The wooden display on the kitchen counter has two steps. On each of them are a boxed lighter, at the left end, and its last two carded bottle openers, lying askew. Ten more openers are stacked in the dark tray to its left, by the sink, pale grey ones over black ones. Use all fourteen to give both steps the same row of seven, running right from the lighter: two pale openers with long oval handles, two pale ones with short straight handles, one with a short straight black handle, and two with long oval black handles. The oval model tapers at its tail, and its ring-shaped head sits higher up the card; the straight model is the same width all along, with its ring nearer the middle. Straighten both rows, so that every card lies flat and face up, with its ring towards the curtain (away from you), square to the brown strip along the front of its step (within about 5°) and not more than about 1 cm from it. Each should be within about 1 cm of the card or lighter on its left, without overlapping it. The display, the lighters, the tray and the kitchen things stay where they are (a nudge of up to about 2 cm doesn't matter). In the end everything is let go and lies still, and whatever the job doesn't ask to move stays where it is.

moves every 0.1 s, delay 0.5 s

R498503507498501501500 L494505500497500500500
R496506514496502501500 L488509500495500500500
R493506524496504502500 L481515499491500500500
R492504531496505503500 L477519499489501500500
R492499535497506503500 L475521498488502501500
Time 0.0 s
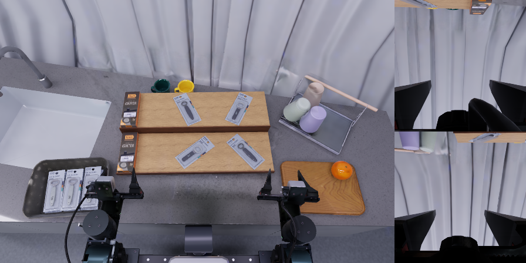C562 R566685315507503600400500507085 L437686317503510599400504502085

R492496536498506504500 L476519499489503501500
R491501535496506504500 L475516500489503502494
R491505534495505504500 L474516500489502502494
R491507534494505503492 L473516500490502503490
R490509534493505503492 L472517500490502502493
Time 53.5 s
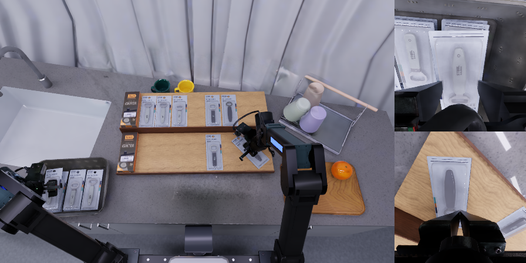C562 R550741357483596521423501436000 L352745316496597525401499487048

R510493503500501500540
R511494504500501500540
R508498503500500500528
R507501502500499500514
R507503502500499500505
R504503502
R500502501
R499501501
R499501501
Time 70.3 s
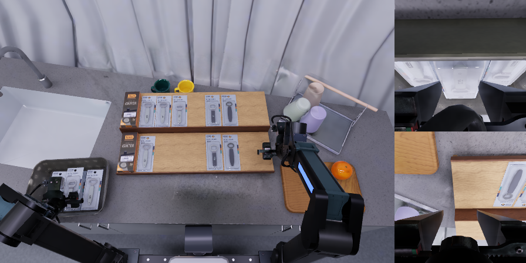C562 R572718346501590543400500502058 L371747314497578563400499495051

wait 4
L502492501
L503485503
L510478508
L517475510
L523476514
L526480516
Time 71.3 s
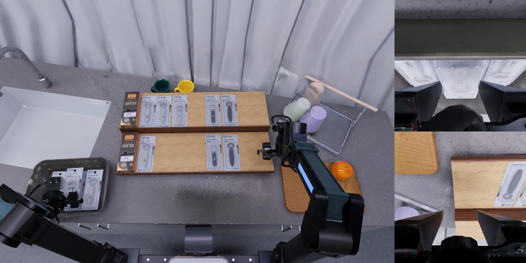C562 R572718346501590543400500502058 L371746314496578563400499495051

L528487518
L529492520500499498490
L529495521
L527494522
L526494522
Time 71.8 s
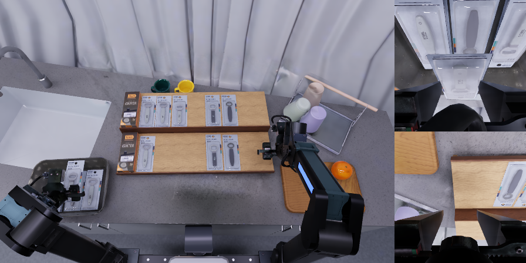C562 R572718346501590543400500502058 L379734320496578563400498497051

L526494522
L527493522
L527493523
L527493523501499500490
L526493523
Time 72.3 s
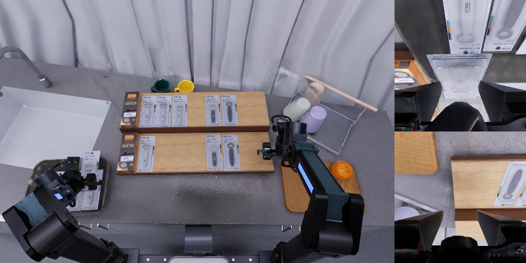C562 R572718346501590543400500502058 L392732328498578562400499498051

L526492524
L526492523
L526493523
L526494523
L527495522
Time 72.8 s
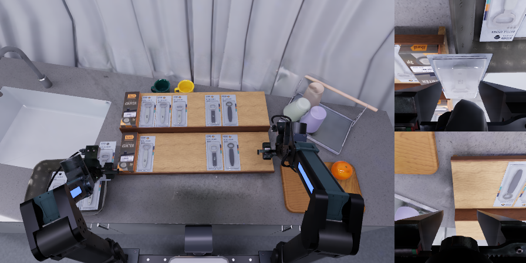C562 R572718346501590543400500502058 L407729338499578562400500499051

L527495522
L527496522
L527497522
L527498522
L527499522500499500490
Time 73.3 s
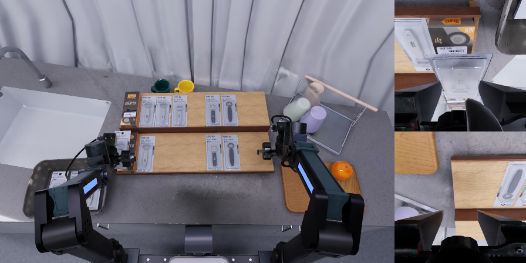C562 R572718346501590543400500502058 L423726349499578563400499499051

L527500522
L527501522
L527501523
L527501523
L527500523
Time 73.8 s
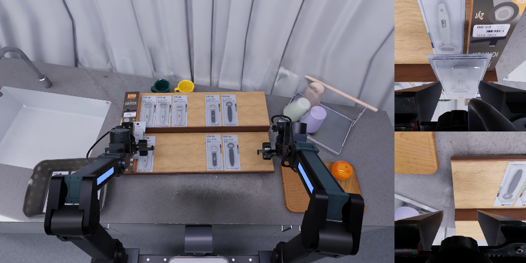C562 R572718346501590543400500502058 L438724359499578562400500500051

L527501522
L527501522
L527502522
L527502522
L526502521
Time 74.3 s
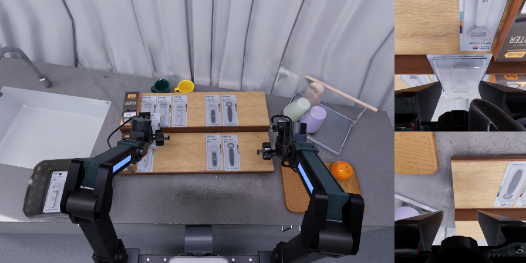C562 R572718346501590543400500502058 L451724368500578562400500500051

L526502521
L526502522501499501490
L527503522
L527503522
L527503521
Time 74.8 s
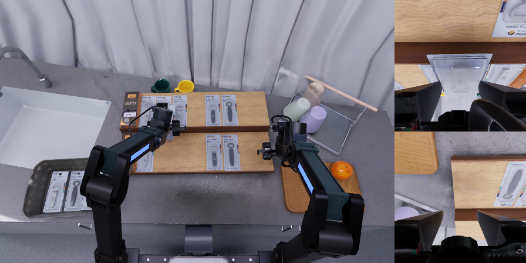C562 R572718346501590543400500502058 L466724378500578562400500500051

L527503521
L526504521
L524504519
L514505512
L508512508
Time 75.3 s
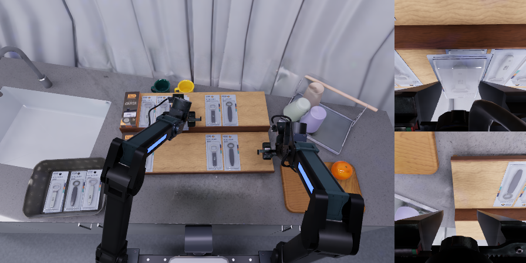C562 R572718346501590543400500502058 L483724389501578563400500501051

L506517507
L506519507
L503513506
L500511504
L499511503
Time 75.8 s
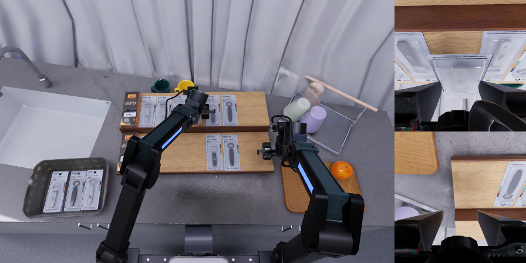C562 R572718346501590543400500502058 L495725396501578563400500501051

L499512503
L499513502
L498510502
L498510502
L499510502
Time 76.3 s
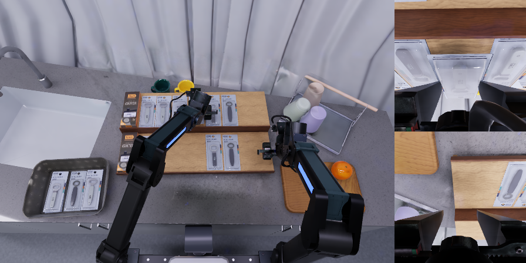C562 R572718346501590543400500502058 L496730398500578562400500500051

L499509502
L498507502
L498504502
L498504502
L498504502
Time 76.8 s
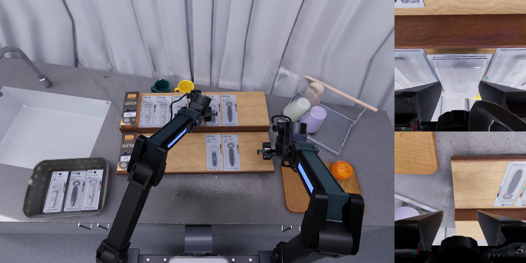C562 R572718346501590543400500502058 L496733398500578562400500500051

L498504502
L499503502
hold
hold
hold
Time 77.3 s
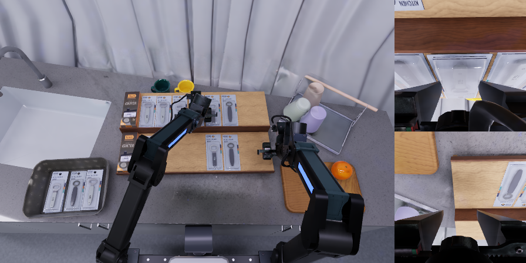C562 R572718346501590543400500502058 L496734398500578562400500500051

hold
hold
hold
L500500500500501499514
L500500500500500499506
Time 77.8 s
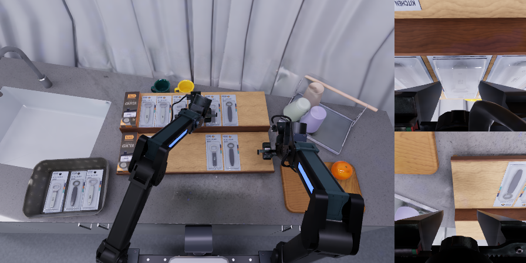C562 R572718346501590543400500502058 L495735399498578563400499499051

hold
hold
hold
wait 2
L500492499
L499484499
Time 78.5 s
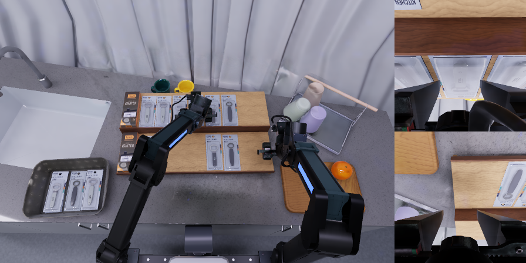C562 R572718346501590543400500502058 L495735399499578563400499499057

L497472498
L495465497500500500500
L485477489498500500500
L475492482497501501500
L467502480496500501500
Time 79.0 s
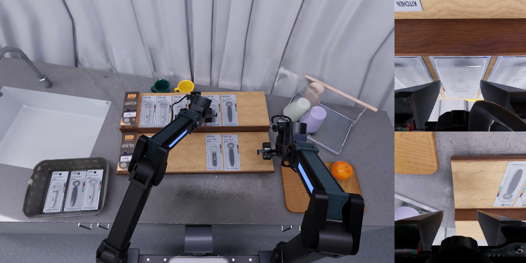C562 R572718346501590543400500502058 L495734398499578562400499499057

L468502482
L471500482499501500500
L472500482499501499500
L471500482498501499500
L471500482498501500500
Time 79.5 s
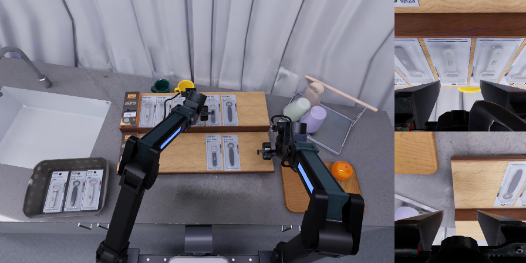C562 R572718346501590543400500502058 L487726392498581559400499499057

L471500482
L471501482498501500500
L471501482
L470501481498501500500
L471501481498501500500
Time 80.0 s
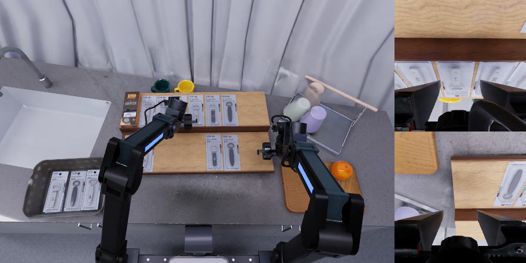C562 R572718346501590543400500502058 L472727382499583555400500498057

L471500482498501500500
L471501481498501500500
L470501481498502500500
L470501481498502500500
L470501481498502500500
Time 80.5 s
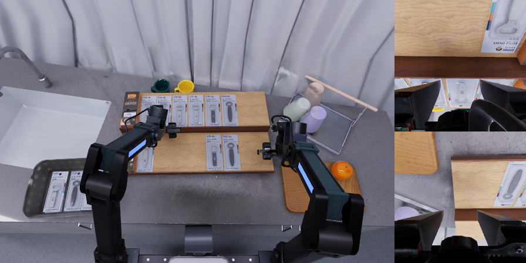C562 R572718346501590543400500502058 L457729373498586551400500497057

L471501481498501500500
L471501480
L471501480498502500500
L471501481498502501500
L471502480498502501500
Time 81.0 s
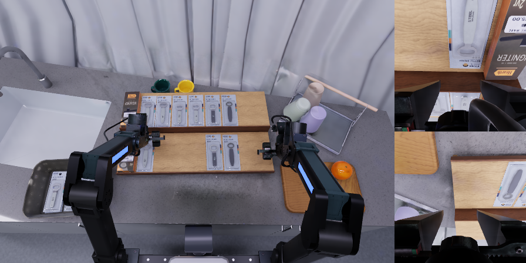C562 R572718346501590543400500502058 L442731363498588547400500497057

L471503479497502500500
L471502479497502500500
L471502479497502500500
L472502478497502500500
L472502478497502500500
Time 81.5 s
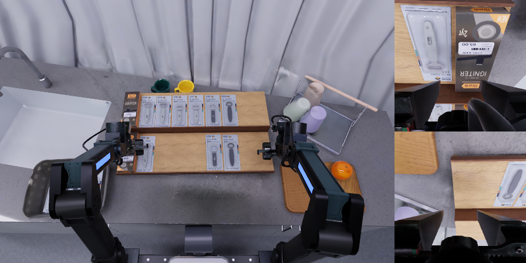C562 R572718346501590543400500502058 L427732354497590543400499496057

L472502478497502499500
L472502478497502499500
L472503478497502499500
L473504478497503500500
L474507479497503500500
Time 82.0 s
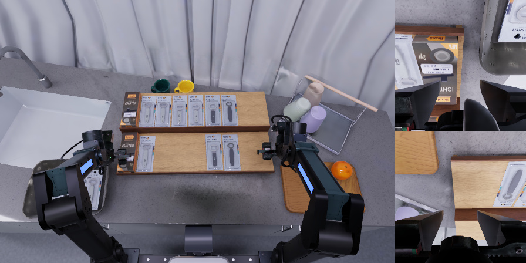C562 R572718346501590543400500502058 L411734344497592538400499495057

L474511479497503499500
L474513479498502499500
L475513480498502499500
L475513481498502499500
L474513482498503499500
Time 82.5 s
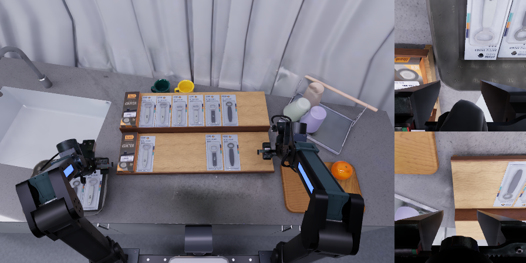C562 R572718346501590543400500502058 L396735334497594534400498494057

L476512482498502499500
L481511485498502499500
L486509488498502499500
L494505493
L496505494
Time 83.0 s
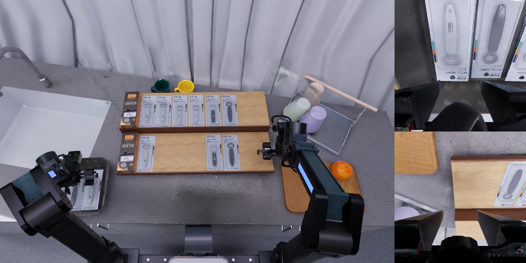C562 R572718346501590543400500502058 L381742325497596529400499494057

L496506494
L495507494
L496506496
L497505498500502499500
L497504498
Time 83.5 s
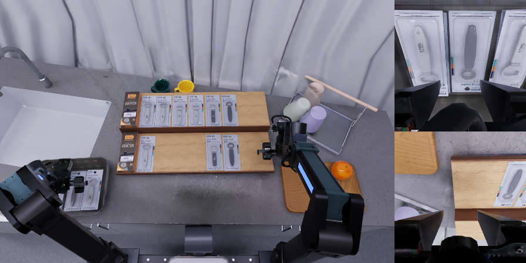C562 R572718346501590543400500502058 L374745320497596527400498495057

L499503497
L500504496
L500505498
L501504499
L502502500
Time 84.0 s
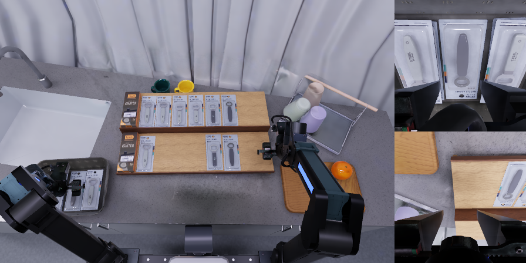C562 R572718346501590543400500502058 L370748318497596526400498495057

L502501500
L503501500
L503501500
L503501500
L503501500
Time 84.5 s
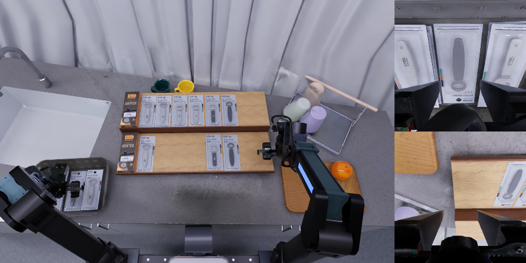C562 R572718346501590543400500502058 L369749317497597526400498495057

L502500500
hold
hold
hold
hold
L500507500
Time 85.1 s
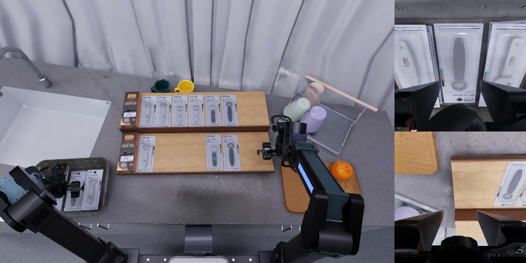C562 R572718346501590543400500502058 L370749317498596526400499496057

L500514500
L500518500
L499517501
L498513502
L498509502
L499504502500500500460
L499502502500500500460
L500503501500500500460
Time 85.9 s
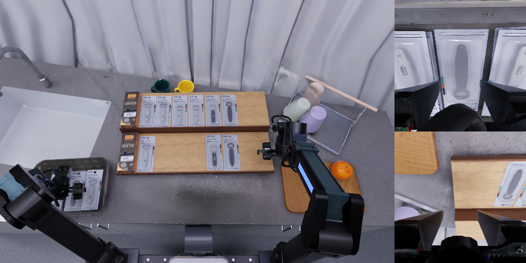C562 R572718346501590543400500502058 L371756316499597526400500496057

L501502501500500500460
L501502500500500500460
L500495500
L501487501
L501481500
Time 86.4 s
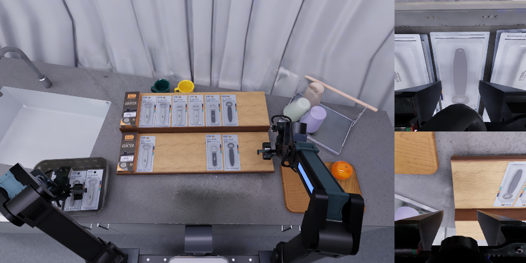C562 R572718346501590543400500502058 L370757317499597526400500496051

L499477501
L499485501
L499493501
L499497500
L499497501
L499497501
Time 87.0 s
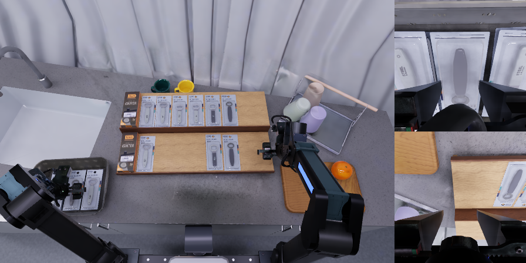C562 R572718346501590543400500502058 L370753317499597526400500496051

L499497501
L499497501
L499498501
hold
hold
L502492501
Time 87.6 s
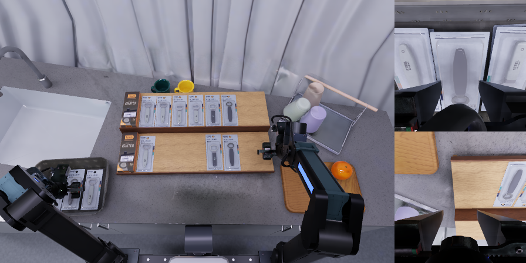C562 R572718346501590543400500502058 L370751317499597526400500496051

L505485502
L516481505
L526480507
L530481508
L530482508
L530483507
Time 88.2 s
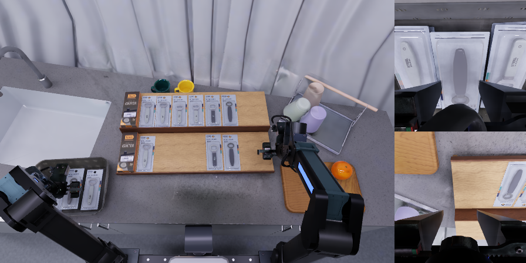C562 R572718346501590543400500502058 L371748318498596526400499497051

L530483507
L531488509
L532494509
L534499509
L533500510499498500490
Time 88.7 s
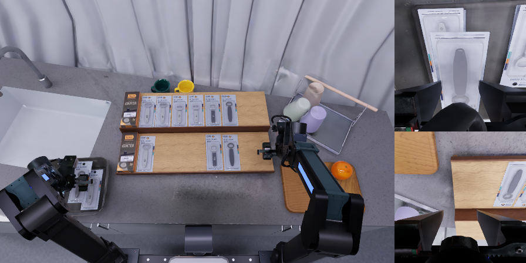C562 R572718346501590543400500502058 L383739321499596527400500498051

L532500512
L531499513
L532500513
L531500512
L531500512
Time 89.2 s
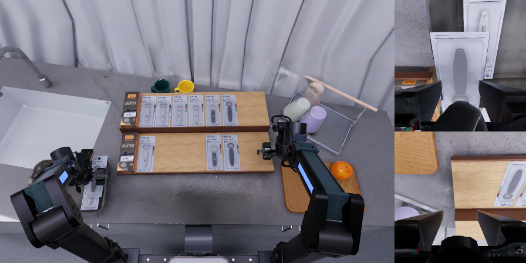C562 R572718346501590543400500502058 L402735326500597525400501499051

L531500513500498502490
L532500513
L531501513
L531502512
L531502513
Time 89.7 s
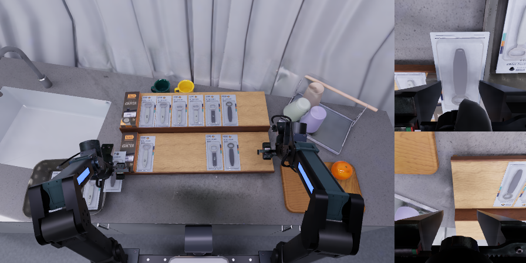C562 R572718346501590543400500502058 L419735331501597525400501500051

L531501513
L531501513501498501490
L531502512
L532502512
L531502512500497502490
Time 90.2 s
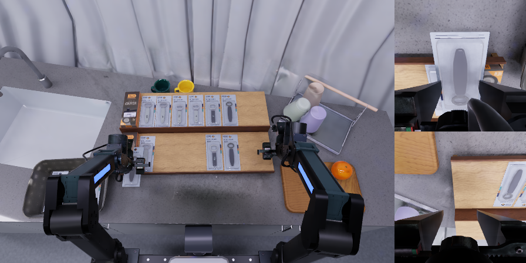C562 R572718346501590543400500502058 L435735335501597525400501500051

L531502513500497502490
L530502512500497502490
L531502512
L531503512
L531503512
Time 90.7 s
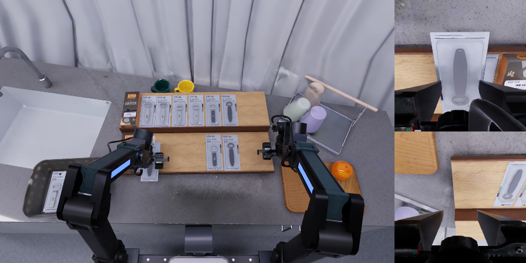C562 R572718346501590543400500502058 L454735341501597525400501501051

L530503512
L530502512500498502490
L529503512
L530503512
L530503511501498503490
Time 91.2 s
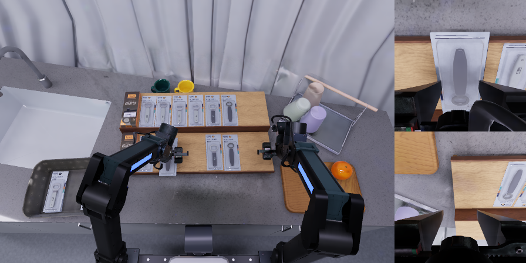C562 R572718346501590543400500502058 L470735346501597525400501500051

L528503511501499503490
L516504507500498503490
L508511506500498503490
L505516505500498503490
L505517505501498502490
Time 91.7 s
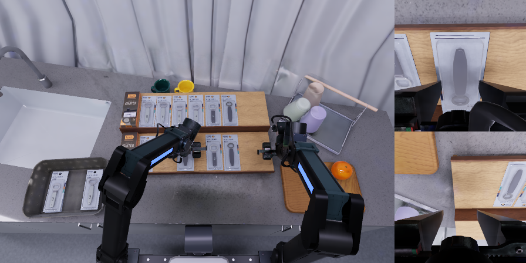C562 R572718346501590543400500502058 L489735352502597525400502501051

L503511506502498502490
L501510505502499502490
L499511505502499502490
L497512504502498502490
L497512503502498502490
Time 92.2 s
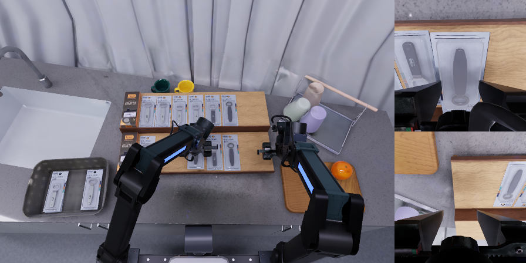C562 R572718346501590543400500502058 L496740353501597523400501501051

L497509503502499503490
L497509503501499503490
L497510503
L496508503
L496505503
